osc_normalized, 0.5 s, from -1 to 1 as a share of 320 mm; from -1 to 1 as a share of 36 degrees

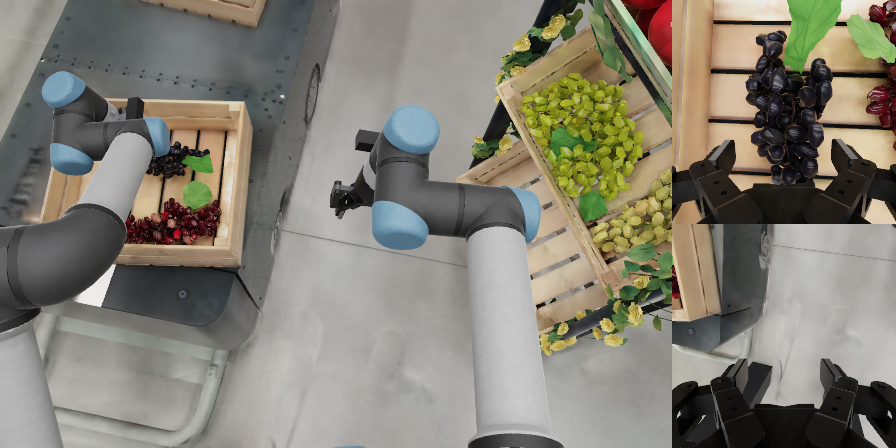R 558 -8 823, -10 20 -97, 14 -97 -22, 65. L 716 540 579, 10 -25 -96, -97 -22 -5, 85. Camera 168 -42 1788, 35 7 -93, 20 -98 0

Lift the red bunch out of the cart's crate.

[0.001, 0.000, -0.001, 0.000, 0.000, 0.000, -0.53, 0.002, 0.000, 0.011, 0.000, 0.000, 0.000, -0.99]
